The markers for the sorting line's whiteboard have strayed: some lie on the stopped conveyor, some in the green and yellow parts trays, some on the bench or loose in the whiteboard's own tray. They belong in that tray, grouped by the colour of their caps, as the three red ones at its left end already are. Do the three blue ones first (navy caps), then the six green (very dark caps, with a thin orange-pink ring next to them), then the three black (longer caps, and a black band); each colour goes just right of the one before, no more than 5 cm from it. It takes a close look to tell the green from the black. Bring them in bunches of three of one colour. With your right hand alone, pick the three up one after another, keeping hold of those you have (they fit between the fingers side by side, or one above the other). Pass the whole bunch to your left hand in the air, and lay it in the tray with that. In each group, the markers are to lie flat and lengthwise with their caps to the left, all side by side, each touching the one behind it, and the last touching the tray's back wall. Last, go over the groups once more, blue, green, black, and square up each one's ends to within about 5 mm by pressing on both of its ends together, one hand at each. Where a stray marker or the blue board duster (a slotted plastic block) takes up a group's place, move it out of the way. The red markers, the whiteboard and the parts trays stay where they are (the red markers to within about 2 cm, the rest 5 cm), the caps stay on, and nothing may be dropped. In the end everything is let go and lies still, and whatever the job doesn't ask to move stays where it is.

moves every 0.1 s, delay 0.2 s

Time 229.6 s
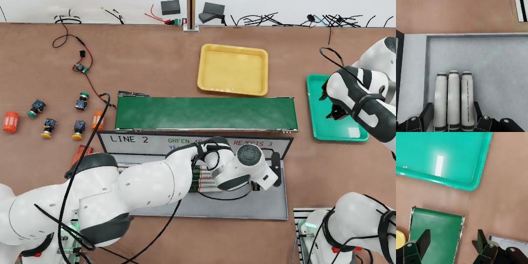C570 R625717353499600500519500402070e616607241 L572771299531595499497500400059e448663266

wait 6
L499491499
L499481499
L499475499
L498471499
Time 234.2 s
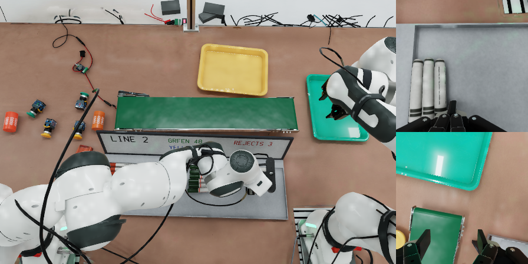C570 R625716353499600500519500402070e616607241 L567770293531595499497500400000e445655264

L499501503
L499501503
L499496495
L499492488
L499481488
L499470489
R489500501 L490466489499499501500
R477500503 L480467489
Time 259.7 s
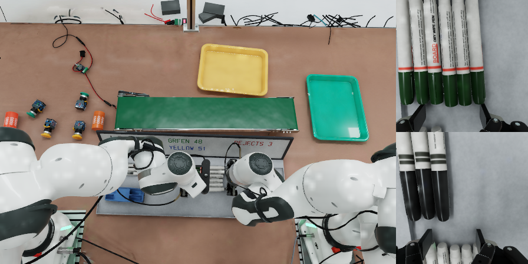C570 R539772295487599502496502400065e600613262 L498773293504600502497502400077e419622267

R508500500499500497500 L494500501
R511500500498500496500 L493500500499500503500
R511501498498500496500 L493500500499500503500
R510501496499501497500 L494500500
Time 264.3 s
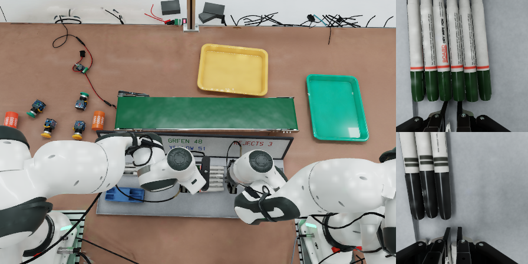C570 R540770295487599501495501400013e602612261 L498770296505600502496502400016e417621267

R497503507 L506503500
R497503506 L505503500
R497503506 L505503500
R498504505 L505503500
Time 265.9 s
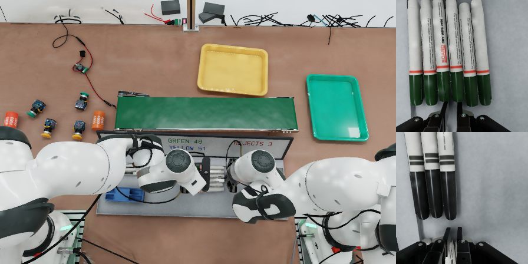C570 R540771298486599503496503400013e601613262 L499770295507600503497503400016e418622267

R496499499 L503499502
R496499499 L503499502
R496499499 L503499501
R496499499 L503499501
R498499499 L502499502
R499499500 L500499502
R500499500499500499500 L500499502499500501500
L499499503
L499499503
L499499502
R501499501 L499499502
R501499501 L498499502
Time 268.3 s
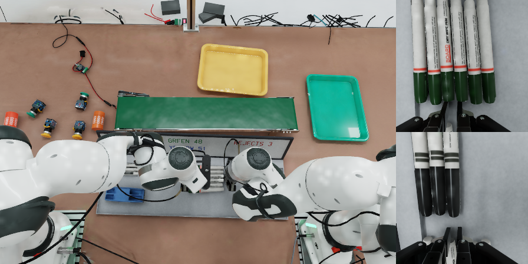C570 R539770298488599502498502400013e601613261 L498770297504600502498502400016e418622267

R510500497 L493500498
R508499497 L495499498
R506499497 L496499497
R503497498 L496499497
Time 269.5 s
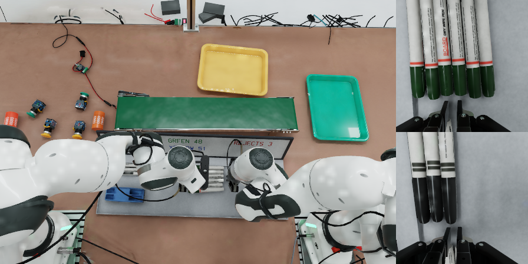C570 R542770297489599501497501400013e602612261 L496771297502600501497501400016e417621268

hold
hold
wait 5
R500502497500500499517 L500502495499500500520
R500502493499500498517 L499502491499500501520
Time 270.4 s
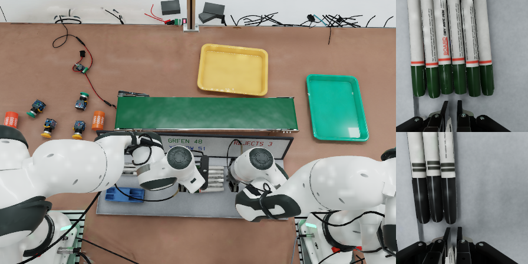C570 R542770297489599501497501400013e603612261 L496770296502600501497501400016e417621267

R500502491499500498517 L499502489499500502519
R500502490 L499502490499499502506
R500502491 L499501493
R500501492 L499501495
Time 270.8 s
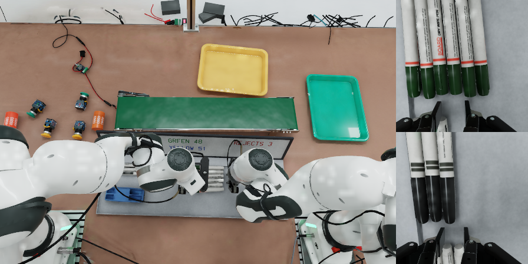C570 R542770297490599501496501400031e603612261 L496770295502600501495501400036e417621267

R500501494 L498501497
R500501495 L498501497
R500501495 L499501497
R500501495 L499501497
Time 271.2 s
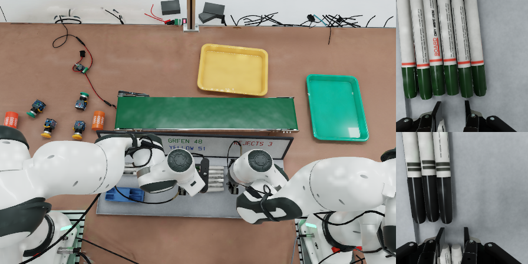C570 R541770296490599501496501400031e602612261 L496770294502600500495501400036e417621267

R500501495 L499500497
R500501497 L500500498
hold
L502499500
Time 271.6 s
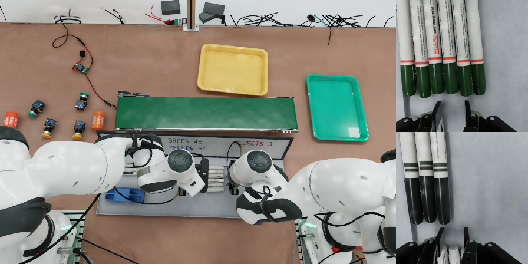C570 R542770295491600500497500400031e602612261 L495771293501600500497500400036e417621267

L502499501
L502499502
L502499502
L502499502
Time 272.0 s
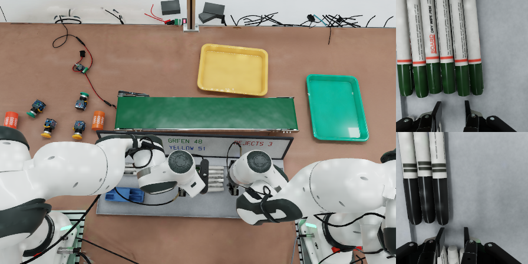C570 R542770294491600500497500400031e602612261 L495771293500600500497500400036e417621267

R496500501500500501500 L505500502501500499500
R494500501501500502500 L508500501501500497500
R492500502501500503500 L511501501501500496500
R489500502502500504500 L513501501502500495500
R488500503502499504500 L513502501502500495500
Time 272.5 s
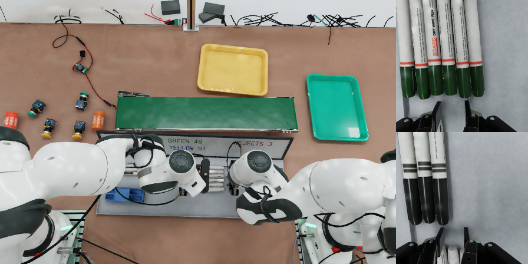C570 R542770294491600500496500400031e602612260 L496770293501600501497501400036e417621267

R489501505503498504500 L512503501502500495500
R492501506502498503500 L509504501501501497500
R494502507502498502500 L506505502
R495502507502498502500 L505505502
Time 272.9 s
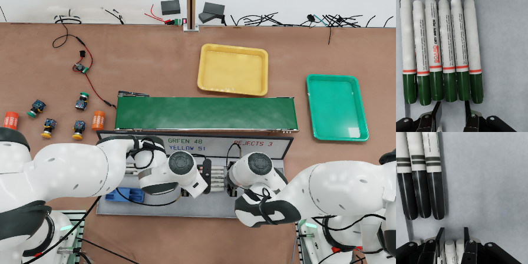C570 R540770293488599501495500400031e602612260 L499769293504600502497502400036e417621266

R495502507502498502500 L505505502
R495502507502498502500 L505505502
R495502507 L505505502
R495502506 L505505502
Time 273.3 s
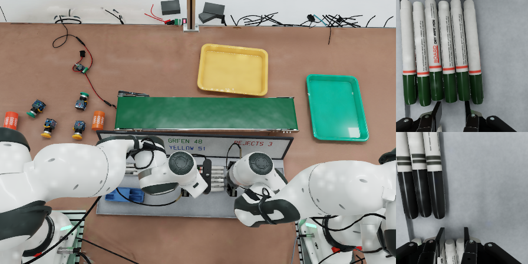C570 R540770293487599501496500400031e602612260 L499769293504600502497502400036e417621266

R495502505 L505504502
R495501502 L505503502
R495501501 L505500501
R495500500 L505498501
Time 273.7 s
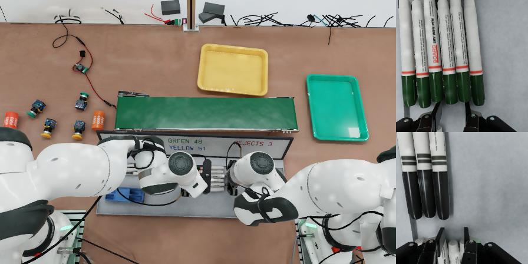C570 R540770295487599502497502400031e602612261 L499771293505600502497502400036e418622267

R495499500 L504497501
R495499500 L504497501
R495499500 L504497501
R495499500 L504497501
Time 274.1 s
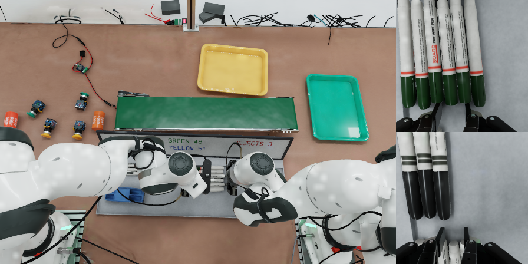C570 R540771295487599502497502400031e601613261 L499771293505600502497502400036e418622267

R495499500 L504497501
R495499500 L504497501
R495499500 L504497501
R496499500 L503497501
R498499501499500499500 L502497502
R499499501 L502497502
L502497502
L502497502
L502497502
R500499501 L501497502
L500497502500500500500
R502499500499500498500 L496497502499500501500
R503499499 L492497502499500503500
R505499498499501497500 L489497502498500504500
R507500496499501497500 L485498502498500505500
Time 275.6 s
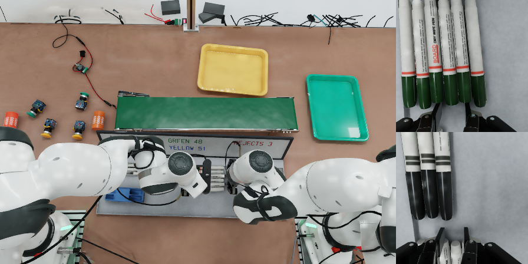C570 R540771296488599501498501400031e601613261 L499771293505600502497502400036e418622267

R507500495499502497500 L486498501498500505500
R508501494 L486498501498500505500
R508501493 L487498500499501505500
R508502493 L487498500499501504500
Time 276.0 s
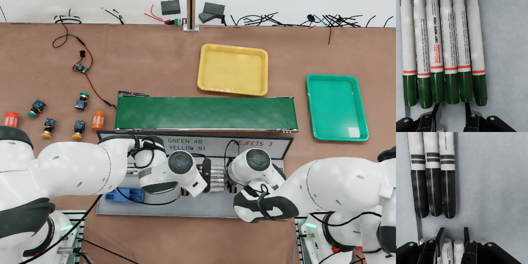C570 R539770297489599502498501400031e601612261 L499771294505600502497502400036e418622267

R509502493 L487498500499501504500
R509502493 L487498500499501504500
R509502494 L487498500499500504500
R509502495 L489498500499500503500
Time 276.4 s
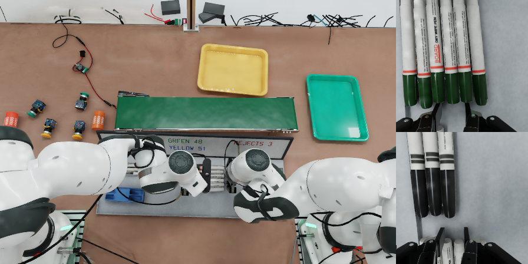C570 R539770297490599502497501400031e601612261 L499771294504600502497502400036e418622267

R509501496 L491498498
R508501497 L494497497
R507500497 L496498495
R504499498 L497498495
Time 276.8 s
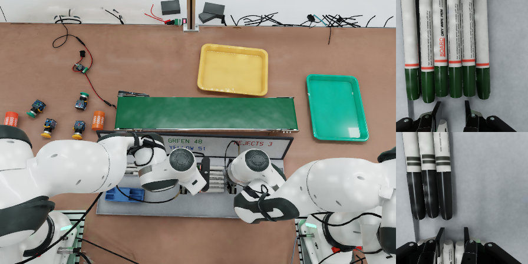C570 R540771296491600501496501400031e601612261 L496771295501600501497501400036e418622268

R502498498 L497499496
R500497499 L496500498
R499497500 L497501499
R499497500
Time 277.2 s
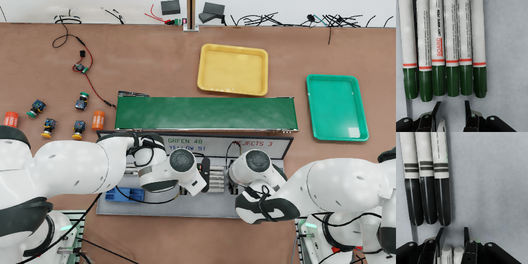C570 R542771295492600501496500400031e601612261 L496770294501600501496501400036e417621267

R499497500
R499497500
R499497500
R500498500
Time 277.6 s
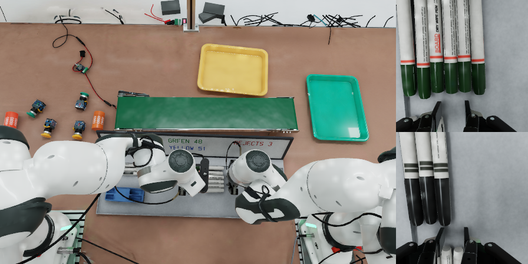C570 R542771295492600501496500400031e601612261 L495771294500600501496501400036e417621267

hold
hold
hold
hold
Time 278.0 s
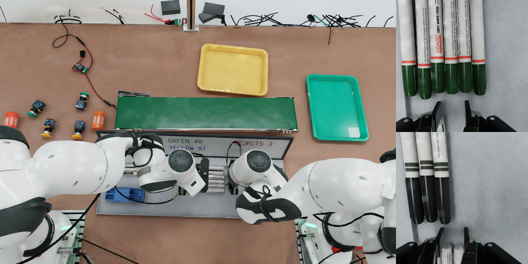C570 R542770295491600501496500400031e602612261 L495770294501600501496501400036e417621267

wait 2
R500500505500500501500 L500500506
R500500510501500503500 L501500512500500499500
R500500512 L501500514
R501501512 L501500514500500498500
R501502508 L502501509
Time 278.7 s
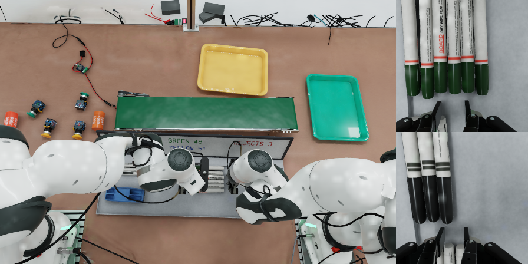C570 R541770296490599502495501400031e602612261 L495770295502600501497501400036e417621268

R500502504 L502501505
R499502502 L502502501
R498502501 L502502500
R498502501 L501502499
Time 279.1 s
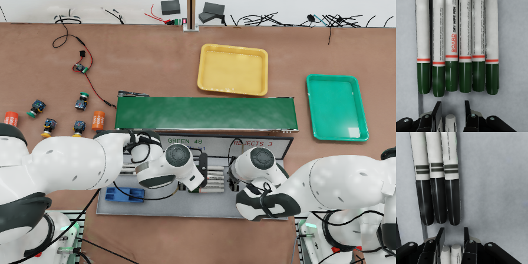C570 R542770299489599502495502400031e602612262 L495770298503600501499501400036e416621269

R498502502 L501502499
R499502502 L501502499
R498501502 L501502500
R498501502 L501502500
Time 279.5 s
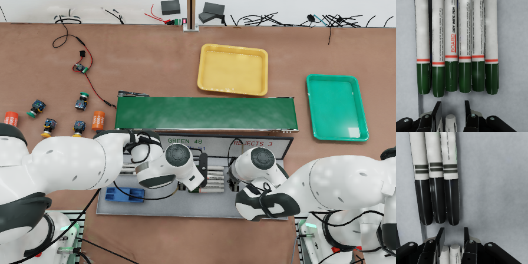C570 R542770298488599502496501400031e602612262 L495770298503600501498501400036e416621269

R497501501 L501502500
R497501501 L501502500
R497501501 L501502500
R498501501 L501502500
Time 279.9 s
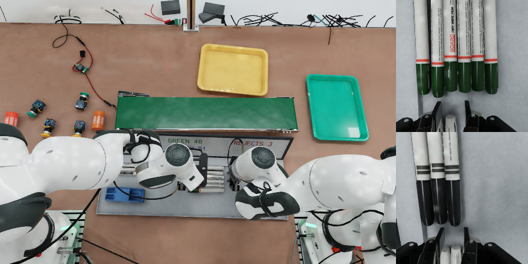C570 R542770299488599502496501400031e602612262 L495770298503600501497501400036e416621269

R499502501
R500502500
R501503500
R499503500500500500500 L505499501501500499500
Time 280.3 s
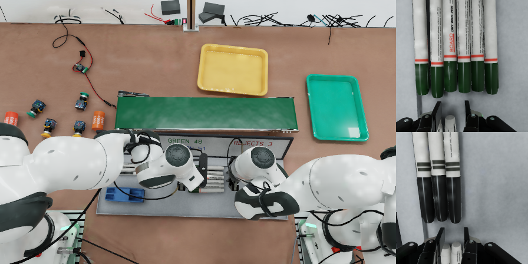C570 R541770299488599502496501400031e602612262 L495771298503600501497501400036e417621269

R498503501500500501500 L509499501501500498500
R496503501501499502500 L511499501502500497500
R495502503 L512500500502500496500
R495503504 L512501499502500497500
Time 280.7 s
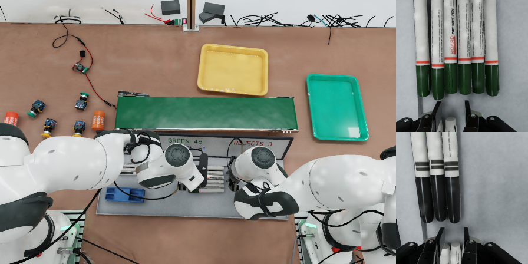C570 R541770298487599501496501400031e602612262 L496770298505600501497501400036e417621269

R496503504502500501500 L511501498501500497500
R497503504 L508501498
R498503503 L506500498
R498502503 L506499498
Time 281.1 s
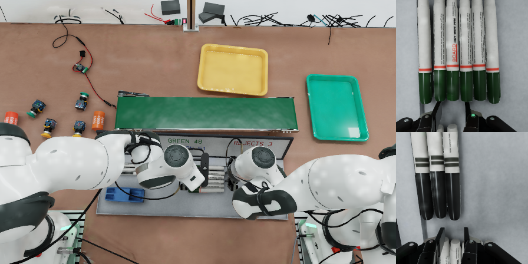C570 R540770299486599501497501400031e602612262 L499771299508600502497502400036e417622269

R497502503 L505499498
R497502503 L505499498
R497502502 L505499498
R497501502 L505499498
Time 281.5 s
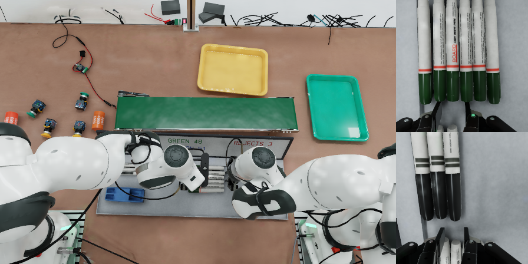C570 R540770299486599502496501400031e602613263 L499771299508600502497502400036e417622269

R497500501 L505499499
R497499501 L505499499
R497499501 L505499499
R497499501 L505499500
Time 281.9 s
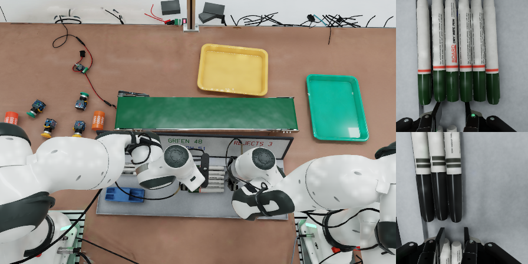C570 R540771299486599503497502400031e601613263 L499771299508600502497502400036e417622269

R497499501 L504499500
R497499500 L504499500
R496499500 L504499501
R496499500 L504499501
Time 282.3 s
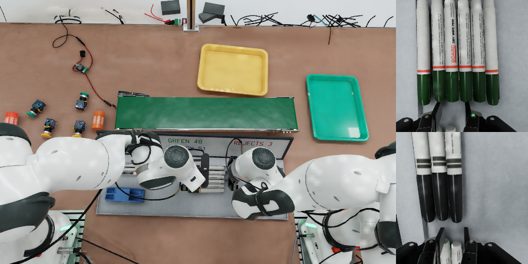C570 R541771299486599503496502400031e601613263 L499771298508600502498502400036e417622269

R496499500 L504499501
R496499500 L504499501
R496499500 L504499501
R496499500 L504499501
R495499500500500502500 L502499501501501500500
R493499500 L501499501
R493499500
R493499500
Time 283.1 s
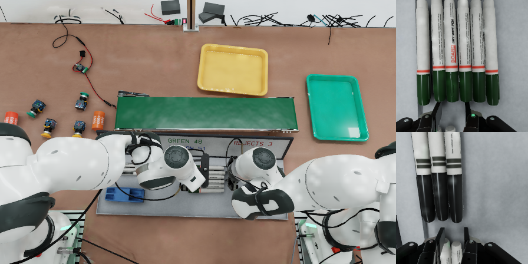C570 R541771299485599503496502400031e601613263 L499771298508600502498502400036e417622269

R493499500
R493499500
R493499500
R493499500
R493499500
R493499500
R493499500
R493499500
R493499500
R493499500
R493499500
R496499501 L501499502
R499499501500499499500 L501499502
R500499501 L501499503
R501499501 L501499503
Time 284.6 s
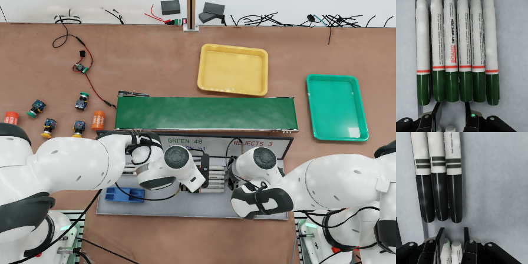C570 R541771299485599503496502400031e601613263 L499771298508600502497503400036e417622269

L501499503
L501499503
L501499503
R501499500500499498500 L500499503
R502499499 L497499503500500502500
R502499497 L494500503
R502499497499502499500 L491500503499500504500
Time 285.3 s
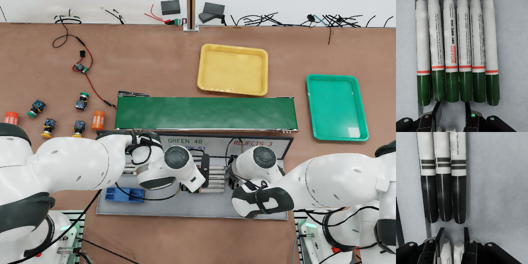C570 R541771301485599503498503400031e601613264 L499771298508600503497503400036e417622269

R503499497 L488500503499500505500
R503499497 L488500503499500505500
R504499497 L489500503499500504500
R505499497 L489500503499500504500
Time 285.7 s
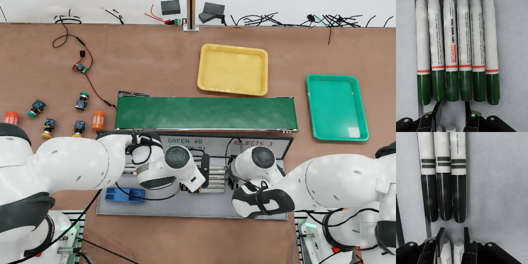C570 R541771300486599503498503400031e601613263 L499771298508600502497503400036e417622269

R505499497 L490500503499500503500
R505499497 L489500503499500503500
R504499497 L489500502499500504500
R504499497 L489500502499500503500
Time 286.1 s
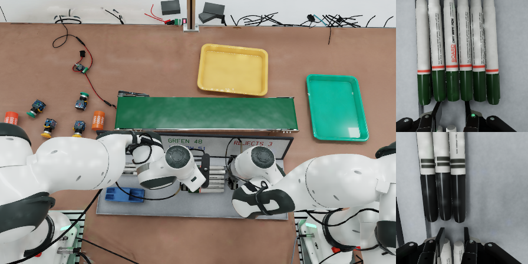C570 R541771300486599503497503400031e601613263 L499770298507600502497503400036e417622269

R505499498 L490500502
R505499498 L491501502
R505499499 L492500501
R505499499 L494500499
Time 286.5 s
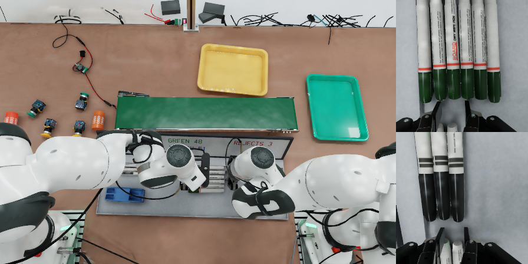C570 R540771300487599503497502400031e601613263 L498770299505600502497502400036e417622269

R505499499 L496500498
R504499499 L497499497
R504499499 L497499497
R504498499 L497499497
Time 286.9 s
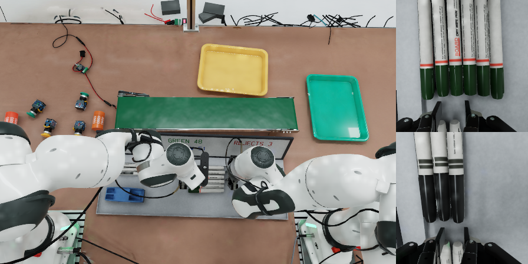C570 R541771300487599502496502400031e601613263 L497771300504600502497502400036e417622270

R503498499 L498499497
R502498500 L499498498
L500498498
L500498499
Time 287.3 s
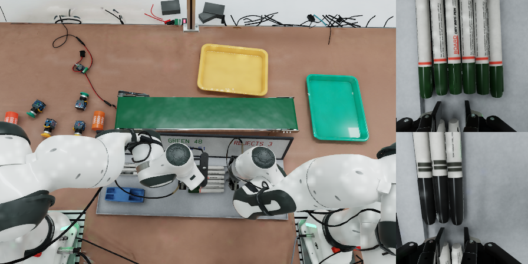C570 R542771299487599502496502400031e601613263 L496771299504600501497502400036e417622269

hold
hold
hold
hold
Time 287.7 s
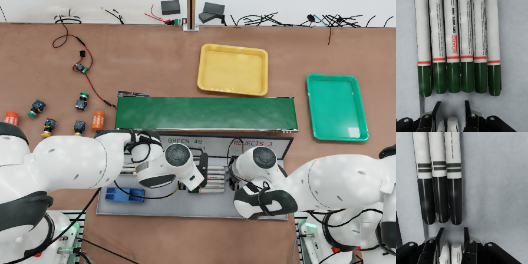C570 R542770299487599502496502400031e602612263 L496770299504600502496502400036e417621269

hold
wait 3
R499502498500499499540 L501502498500500500540
R499503496499500499540 L501503496500500501540
R499504494499500499540 L501504495500500501540
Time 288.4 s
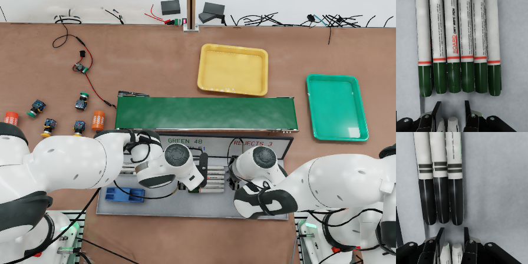C570 R542770300487599502496502400031e602612263 L496770299504600502497502400037e416621269

R499505492499501499540 L501505494500500501538
R499507490499501499528 L501507493500499501525
R499508488499501498515 L501508492500499501512
R499510488 L501510492
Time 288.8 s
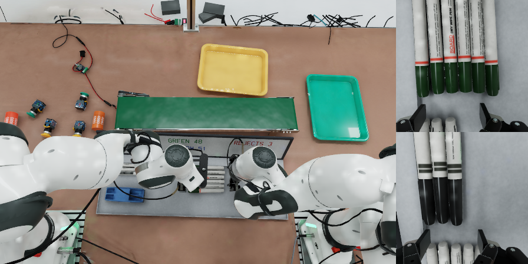C570 R542770299487599502497502400077e602612263 L496771298504600501496502400083e416621269

R498512488 L502511493
R498511490 L503511495
R498510492 L504509496
R498510495 L504508497
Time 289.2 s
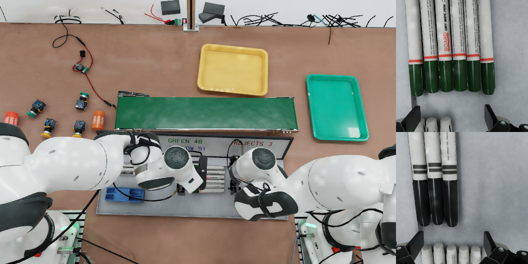C570 R542771297488599501498501400085e602612262 L495772296504600501496501400089e417621269

R498510496 L504507498
R498510496 L504506498
R498510496 L504506498
R498509497 L504506499
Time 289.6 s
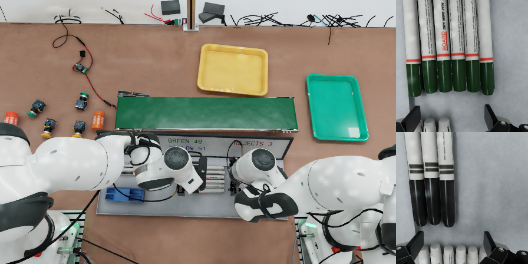C570 R542771296488599501498501400085e602612262 L495772296504600501496501400089e417622269

R497507499 L504505501
R495504502 L503503504
R494501502 L503501505
R494499502 L503499505
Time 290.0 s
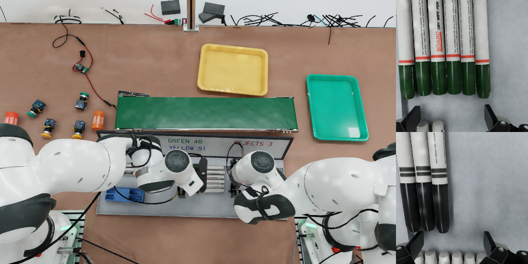C570 R543773295489599501497500400085e600613262 L495774294504600501497501400089e418622269

R496499502 L502499503
R499499501
hold
hold
